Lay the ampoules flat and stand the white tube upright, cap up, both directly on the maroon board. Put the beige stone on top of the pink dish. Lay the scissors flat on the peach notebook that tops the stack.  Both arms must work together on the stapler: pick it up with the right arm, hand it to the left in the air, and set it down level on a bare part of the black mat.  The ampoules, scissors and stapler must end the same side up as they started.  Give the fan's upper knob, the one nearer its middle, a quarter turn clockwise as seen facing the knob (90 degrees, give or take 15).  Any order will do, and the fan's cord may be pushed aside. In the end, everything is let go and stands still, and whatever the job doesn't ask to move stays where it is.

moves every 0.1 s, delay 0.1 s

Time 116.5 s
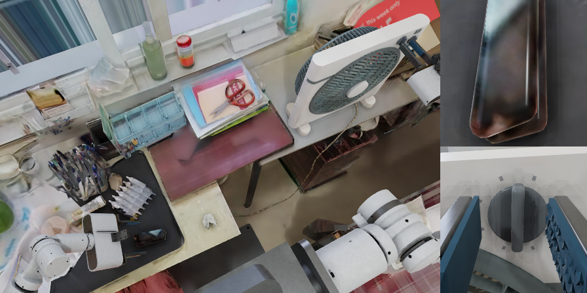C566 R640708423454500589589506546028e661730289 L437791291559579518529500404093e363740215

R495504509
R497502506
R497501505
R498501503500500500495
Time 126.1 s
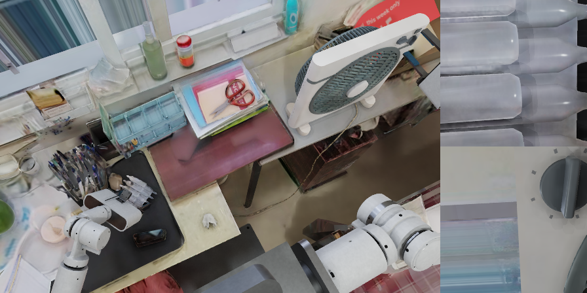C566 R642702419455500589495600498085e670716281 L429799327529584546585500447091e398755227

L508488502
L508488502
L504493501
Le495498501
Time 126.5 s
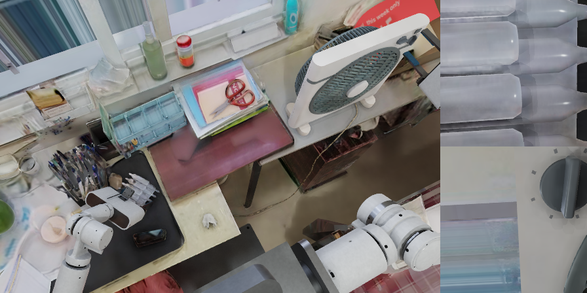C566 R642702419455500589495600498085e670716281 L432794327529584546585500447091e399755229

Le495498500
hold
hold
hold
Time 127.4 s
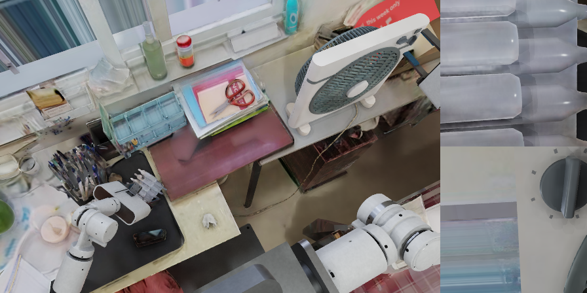C566 R642702419455500589495600498085e670716281 L440795332534584543579499439091e399750235

L542499524499514499490e507474536
L541498523499514499490e508470537
L536498522500513500490e509468535
L530496522501511501490e510468531
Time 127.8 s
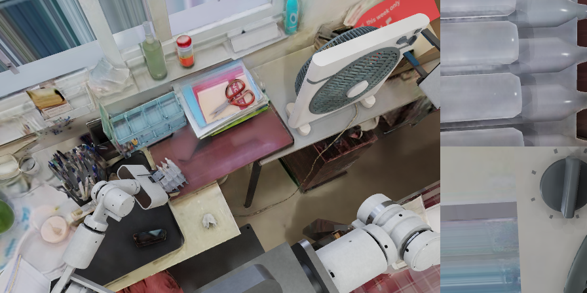C566 R642702419455500589495600498085e670716281 L458795341543584533564498423091e403739250

L522495519501508501490e510469527
L515494516501506501490e508473521
L510495513501504501490e507479515
L506496508e505487509
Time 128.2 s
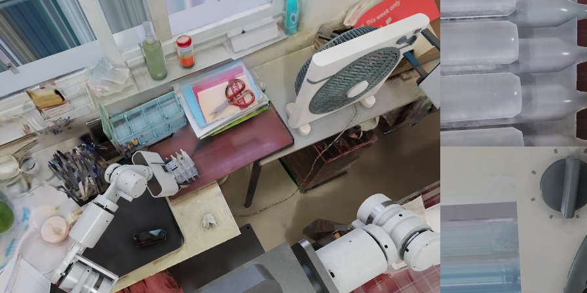C566 R642702419455500589495600498085e670716281 L467793348546584529554500416091e407728260

L502498503e502496503
hold
hold
hold
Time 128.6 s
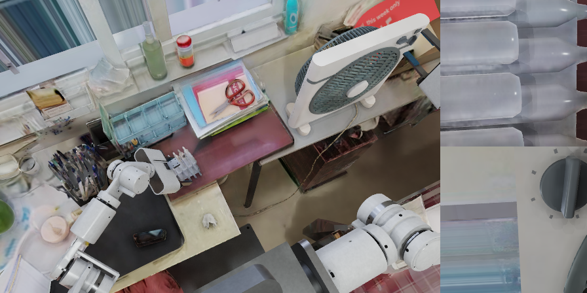C566 R642702419455500589495600498085e670716281 L468793350546584529553500415091e408725262

hold
L499506500
L499512500
L500513500
L501509500
L501506500
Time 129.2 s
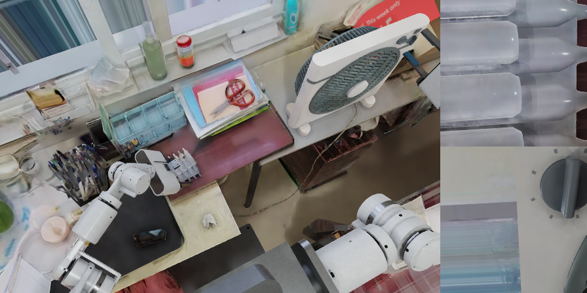C566 R642702419455500589495600498085e670716281 L468797350546584529553500415091e409726262

L500506500
L500503499500501500514
hold
hold
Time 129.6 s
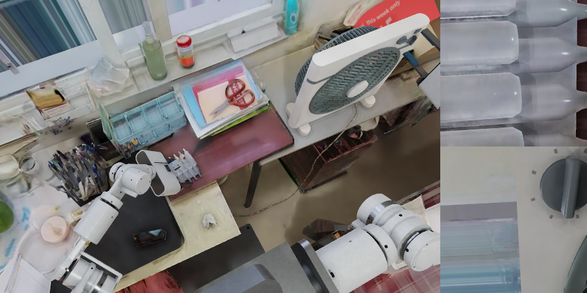C566 R642702419455500589495600498085e670716281 L468798350546584529553501415092e409726262

hold
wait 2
L499495499
L497489499
L497486498
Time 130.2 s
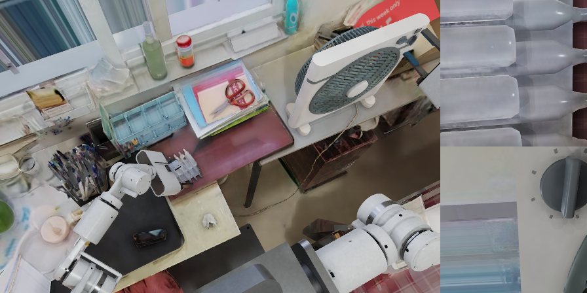C566 R642702419455500589495600498085e670716281 L468797350546584529552500415093e409726262

L496487498
L496487498
L496487498
L497487498
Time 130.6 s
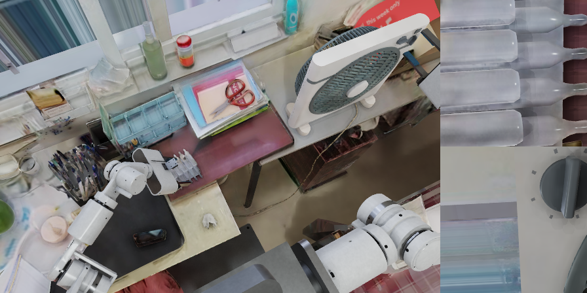C566 R642702419455500589495600498085e670716281 L467791349546584529552500415093e406725262

L498491499
L499496500
hold
hold
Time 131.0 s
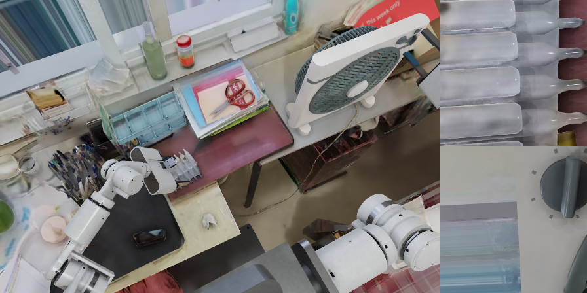C566 R642702419455500589495600498085e670716281 L466788348546584529552500415093e404725262

hold
L495501497501503503500e498501499
L480505492504511511500e494502497
L465508486506520519500e489502496
L453508483507524523500e486502495
L450506483506525524500e486503494
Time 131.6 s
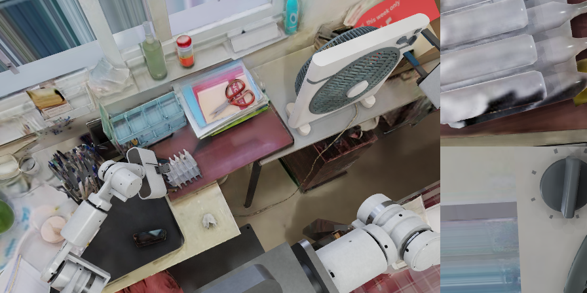C566 R642702419455500589495600498085e670716281 L455790344535590527531516406093e401725261

L455504485504521521500e488502495
L471501490502513513500e492501497
L490501496500505505500e498500499
hold
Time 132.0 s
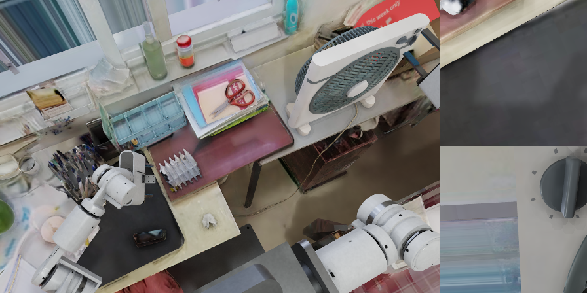C566 R642702419455500589495600498085e670716281 L440791340518595525501525403093e397726259

hold
hold
hold
L497501499501502502500e500502499
L491505497502507507500e502506497
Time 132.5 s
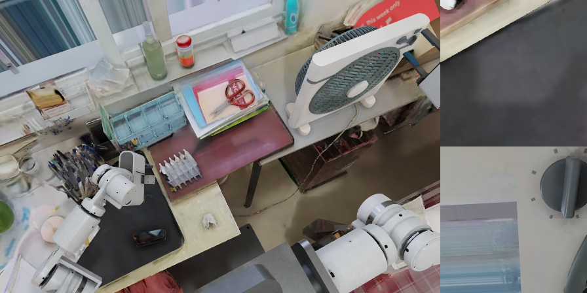C566 R642702419455500589495600498085e670716281 L439791340517595525500525403093e397727259

L484510494503513513500e504510494
L478512492503518518500e505515492
L474511491503521521500e507518489
L472507490503522523500e507520487
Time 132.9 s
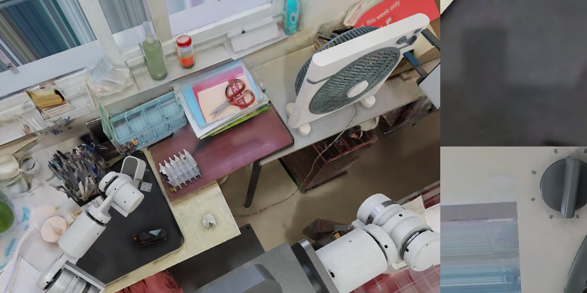C566 R642702419455500589495600498085e670716281 L431795337502596528472527408093e399731256

L472503489502522524500e508521486
L473499489501521524500e508519486
L477496490500518522500e508517486
L482494491500515518500e507515488
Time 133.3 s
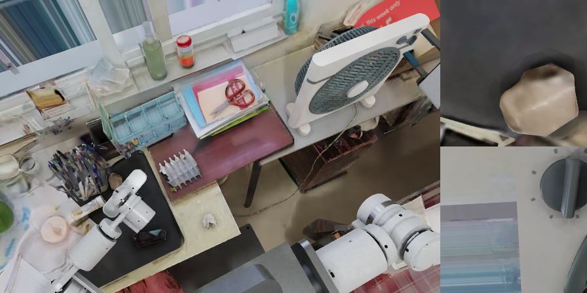C566 R642702419455500589495600498085e670716281 L419795333478591534436513424093e402739250

L487494492500511514500e505511490
L492496495499506508500e504506494
L497499498499502503500e502502498
hold
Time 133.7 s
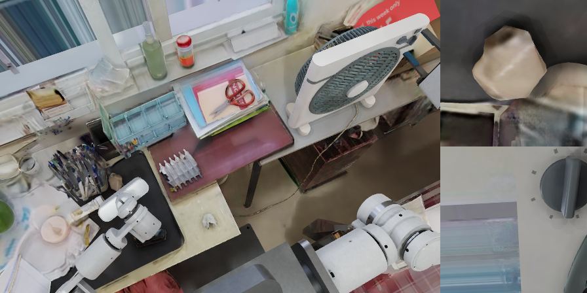C566 R642702419455500589495600498085e670716281 L414794331467586538425500434093e404743247

hold
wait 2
L498504503500500500494
L495509507500500500494
L494510508501500500489e509506496
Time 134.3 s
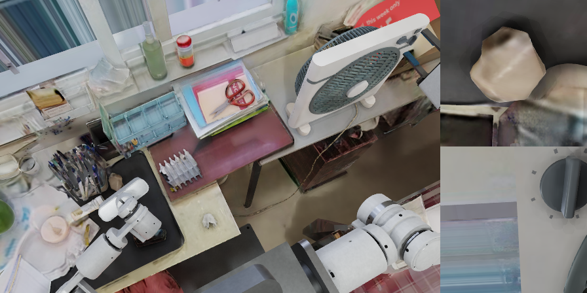C566 R642702419455500589495600498085e670716281 L413795331467586538425499434089e404743247

L494509508501500500489e512507495
L495510507500500500489
L496508505500500500489
L495507506500500500491
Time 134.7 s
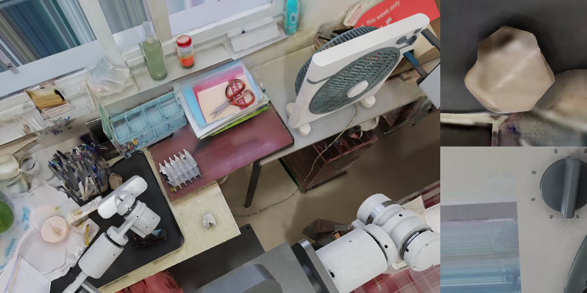C566 R642702419455500589495600498085e670716281 L411799334467586538424500434072e406745246

L494507508
L493507509e505500501
L494506507e506501500
L496505504
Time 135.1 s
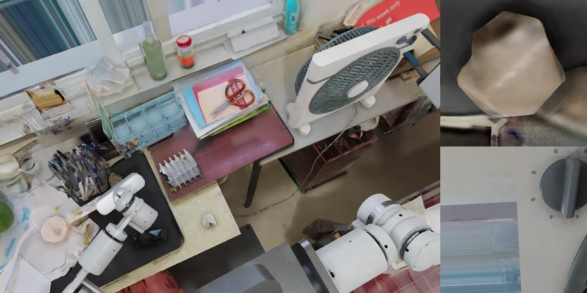C566 R642702419455500589495600498085e670716281 L408802338466586538424500434066e407744246

L497503503
L498501502500500500494
L499500501500500500494
L500500501500500499489
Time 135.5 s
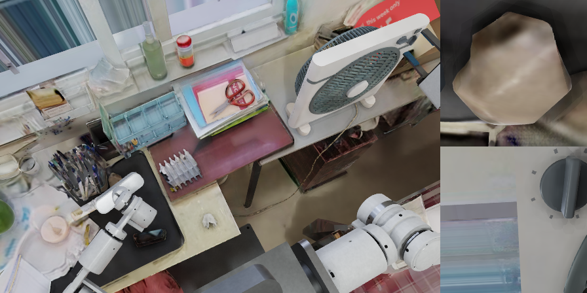C566 R642702419455500589495600498085e670716281 L407803339467586538425500434061e407744246

L500500500500500500489
L500500500500500500489
L500500500500500500489
L500500500500500500489
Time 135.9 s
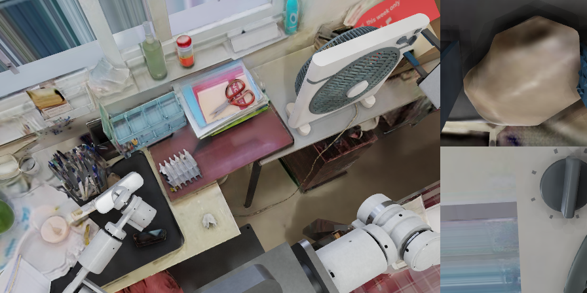C566 R642702419455500589495600498085e670716281 L407803339467586538425500434044e407744247

L500500500500500500489
L500500500500500500489
L500500500500500500489
L500500501500500500494
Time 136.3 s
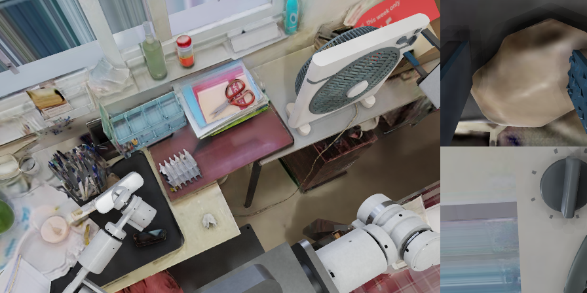C566 R642702419455500589495600498085e670716281 L407803339467586538425500434038e407744247

L501500501500500500494
L504497501500500500494
L507495502500500500504
L508495503
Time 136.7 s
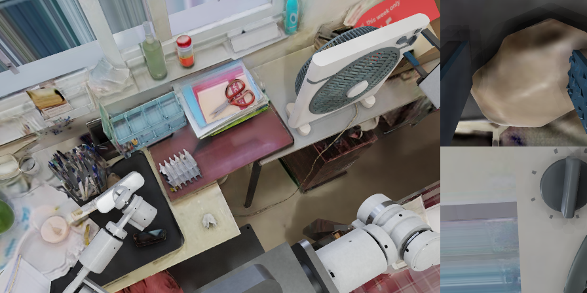C566 R642702419455500589495600498085e670716281 L408803339467586538424500434038e408744247

L508496503
L507496502
L506496502
L504498501
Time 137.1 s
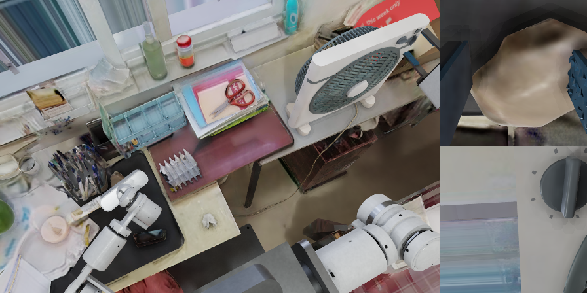C566 R642702419455500589495600498085e670716281 L412801340467586538424500434038e410743249

L504493501
L504488502
L505486503
L505487502
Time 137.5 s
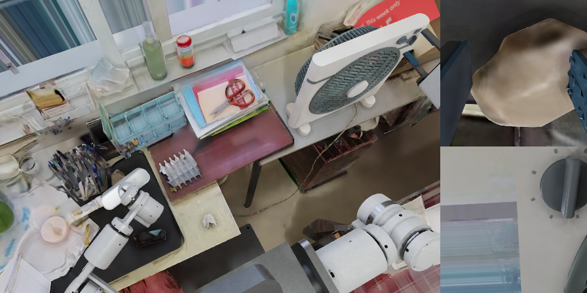C566 R642702419455500589495600498085e670716281 L413798341467586538425500434038e411742250

L503492501
L501498500
hold
hold
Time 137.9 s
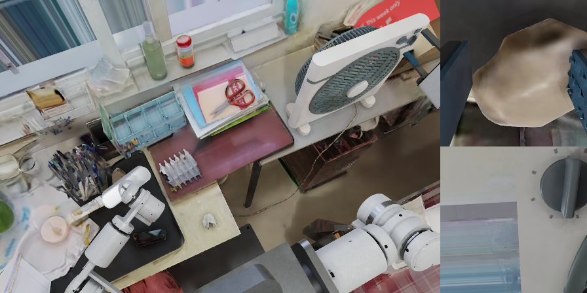C566 R642702419455500589495600498085e670716281 L414795341467586538425500434038e412741251

hold
L501498497e500500500
L502493488499498501500e501501499
L503487476497496502500e502503498
L504483467496495502500e502504496
L505481460496494502500e502505495
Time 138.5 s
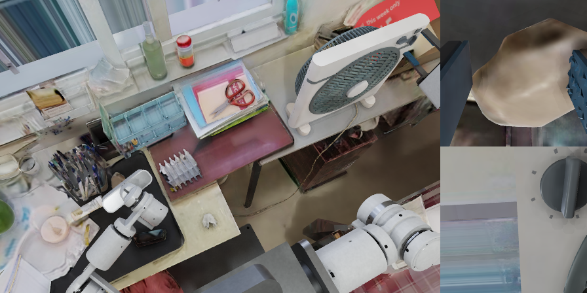C566 R642702419455500589495600498085e670716281 L416790334464587534427497432038e413741250

L504481458496494502500e502506495
L502482460497495502500e502505495
L500487467497496502500e501504496
L501492479498497501500e501502498
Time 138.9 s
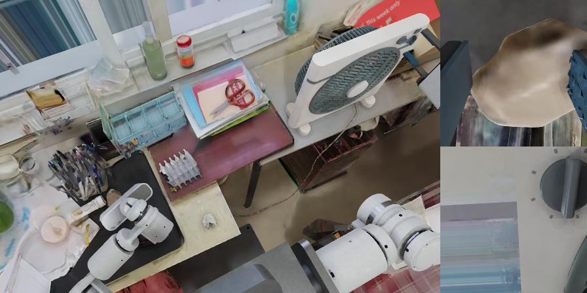C566 R642702419455500589495600498085e670716281 L417782317459587527433491426038e413743248

L500497493e501500500
hold
hold
hold
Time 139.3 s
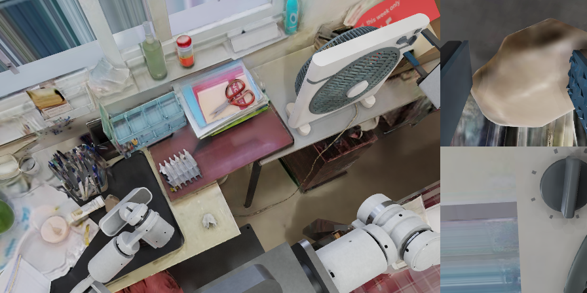C566 R642702419455500589495600498085e670716281 L417781313458587525435490425038e412744248

hold
L489505497500497500500e492501498
L460515489501488499500e469502491
L425521478502477499500e444501483
L402519469504470500500e429495475
L399510465506468500500e427489471
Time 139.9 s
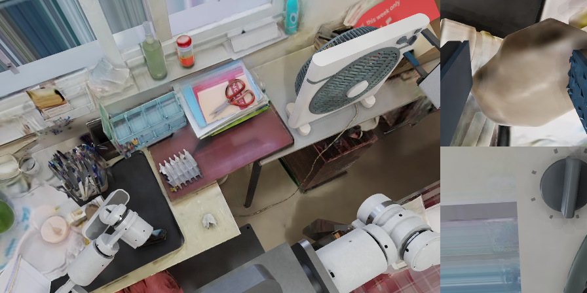C566 R642702419455500589495600498085e670716281 L394788307454587516455493411038e398744243

L413502466505473500500e439486472
L447498478504484500500e463489481
L478498491502493501500e485495492
L496499498
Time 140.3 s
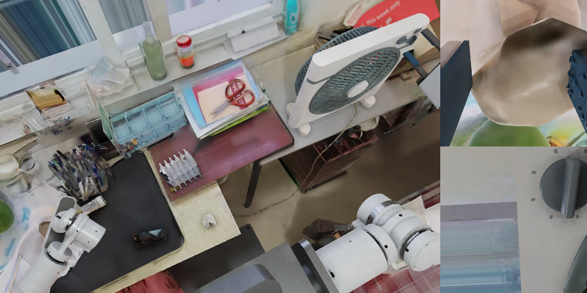C566 R642702419455500589495600498085e670716281 L364789297450586507487500401038e376740234

hold
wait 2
L502505503
L504510506
L504511507
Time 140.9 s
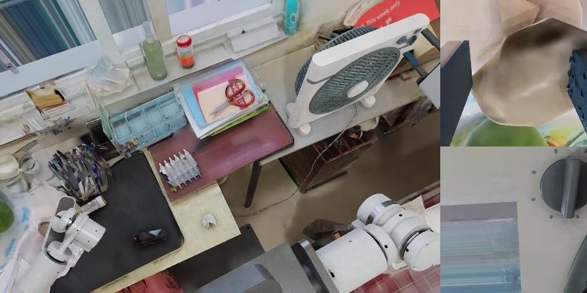C566 R642702419455500589495600498085e670716281 L364790297450586506488500401038e376740234

L504510507e516510501
L503508504e516512498
L501507500
L500504500500500500524
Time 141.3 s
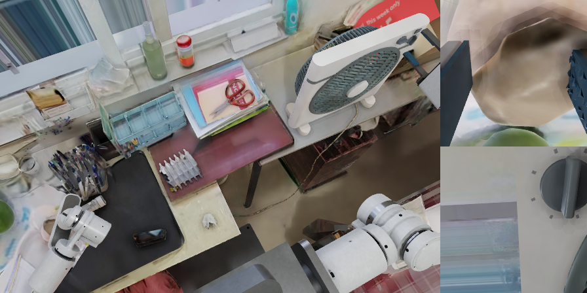C566 R642702419455500589495600498085e670716281 L366794300450586507488500401038e381743235

L500501500500501500524
L500500500500501500516
hold
hold
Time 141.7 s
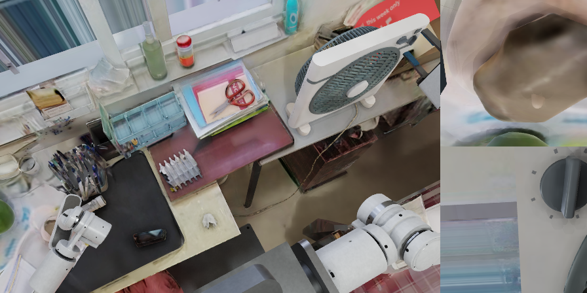C566 R642702419455500589495600498085e670716281 L366795300450586507487501401061e381743234

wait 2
L502494500
L503489499
L503487500e509502504
L504486500e510503505
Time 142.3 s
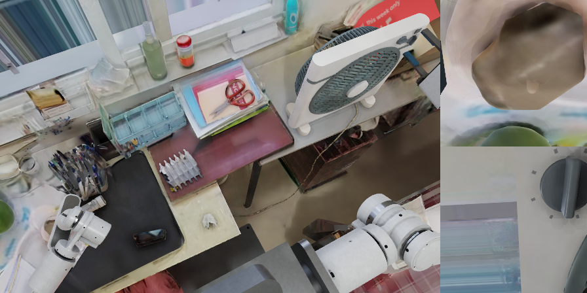C566 R642702419455500589495600498085e670716281 L366792299450586507487500401061e381743235

L503486500
L503487500
L504487500
L502492500
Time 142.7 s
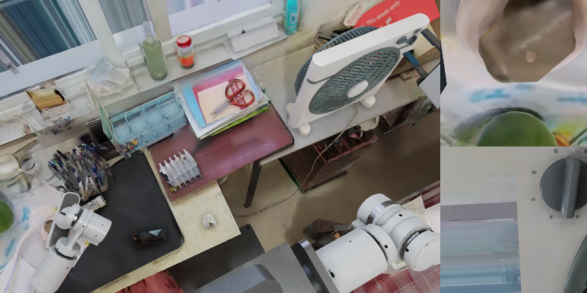C566 R642702419455500589495600498085e670716281 L368786299450586507487500401061e383743237

L500498500
Le505503500
Le505503501
hold
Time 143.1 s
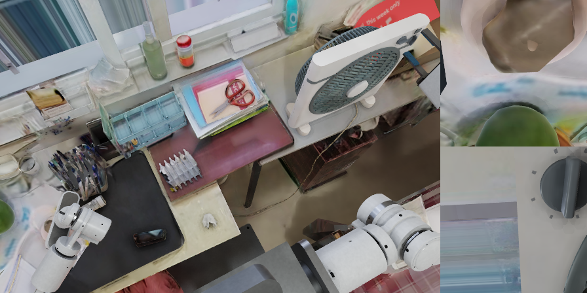C566 R642702419455500589495600498085e670716281 L368785299450586507487501401061e384743237

hold
hold
L501500500502494495500e499497502
L503498500506482486500e496492506
L507495502509475480500e493489507
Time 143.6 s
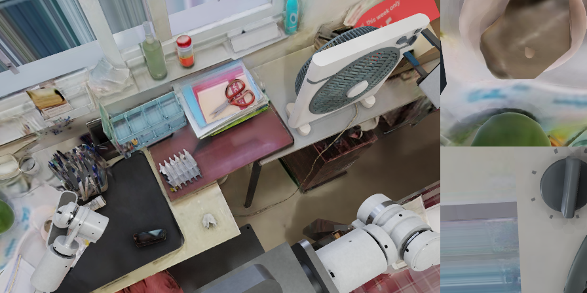C566 R642702419455500589495600498085e670716281 L369785299455589505495504400061e384743238

L508495504507480483500e495491506
L504497503502492493500e498495504
hold
hold
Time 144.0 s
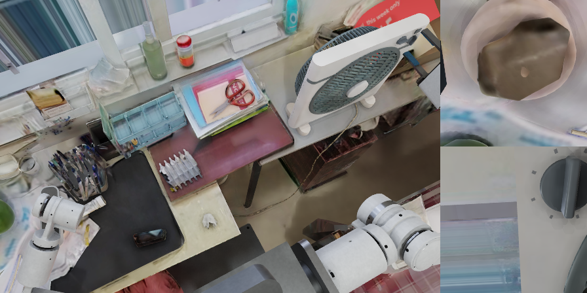C566 R642702419455500589495600498085e670716281 L371783300471596504519509402061e382740240

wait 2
L502504502503498496500e498502496
L509514509508492486500e495506489
L515520517514485477500e493509482
L517515523517481473500e492510478
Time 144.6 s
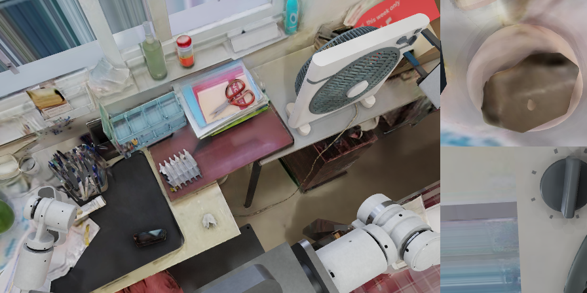C566 R642702419455500589495600498085e670716281 L374787303485598510529514405061e381741237

L512507523516481475500e493509479
L506501516511487484500e496506486
L502499506504494493500e498502494
hold
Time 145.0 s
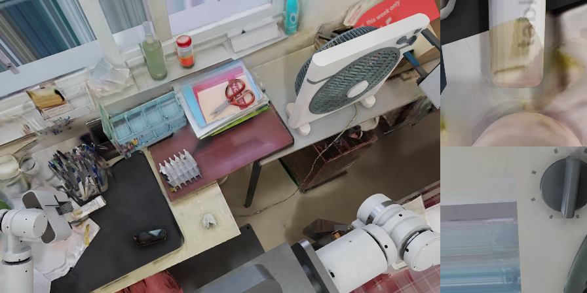C566 R642702419455500589495600498085e670716281 L379790311510596527554518418061e379744230

hold
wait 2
L500506502500500500494
L500512503500501500494
L500514503500501501492
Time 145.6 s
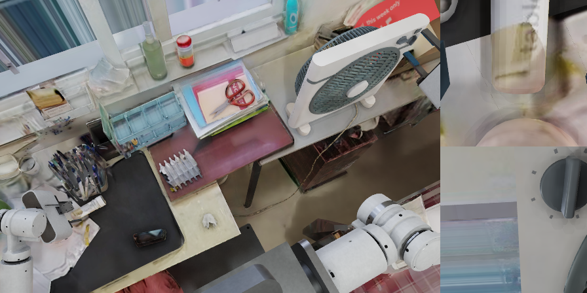C566 R642702419455500589495600498085e670716281 L378791311511595528555517418057e379744230

L500514503500500500495
L500513504
L500514504
L501513503
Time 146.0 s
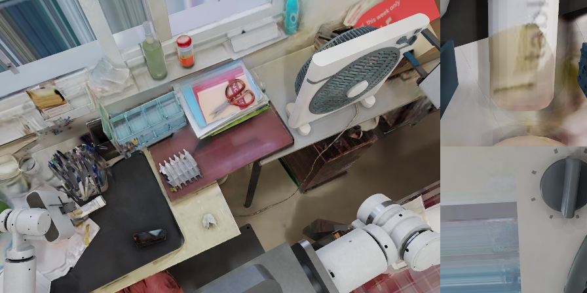C566 R642702419455500589495600498085e670716281 L378797313511596528554517418051e380745229

L501513503
L501510503
L501508502
L501505501500501501494
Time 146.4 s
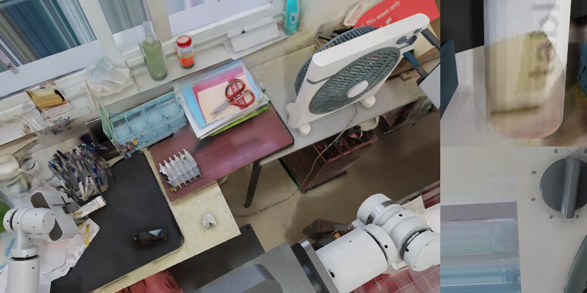C566 R642702419455500589495600498085e670716281 L378801314511596528554517418051e381746229

L500501500500501501494
L500500500500500500489
L500500500500500500489
L500500500500500500489
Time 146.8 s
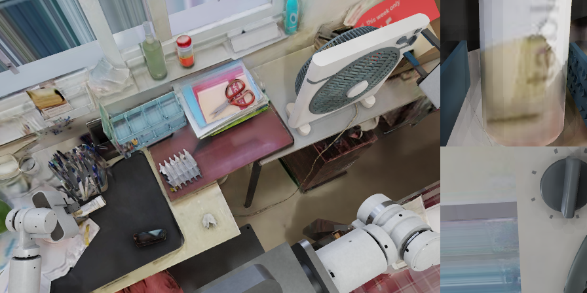C566 R642702419455500589495600498085e670716281 L379802314510596527554518418038e381746229

L500500500500500500489
L500500500500500500489
L500500500500500500489
L500500500500500500494
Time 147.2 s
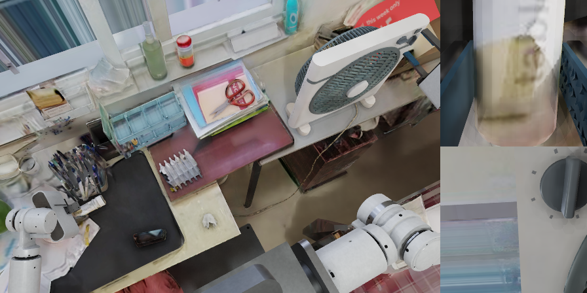C566 R642702419455500589495600498085e670716281 L379802314510596527554518418033e381746229

L500500500500500500494
L504496499500501500494
L509492497500503500504
L510491496500503500500
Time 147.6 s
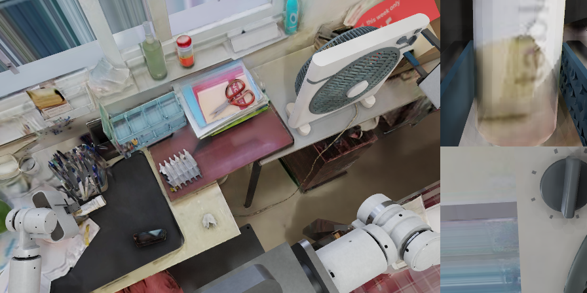C566 R642702419455500589495600498085e670716281 L379801314511596527553518417033e381746229

L510492496500503500500
L510492496
L510491496500502500500
L512495495500503500500
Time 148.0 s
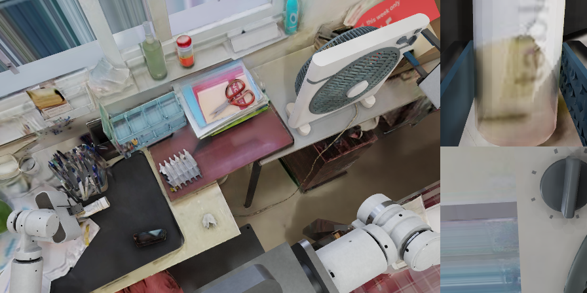C566 R642702419455500589495600498085e670716281 L384797312512596527549518415033e382747228

L512499495500504500500
L513501494500504500500
L513500495500503500500
L513500495500503500500
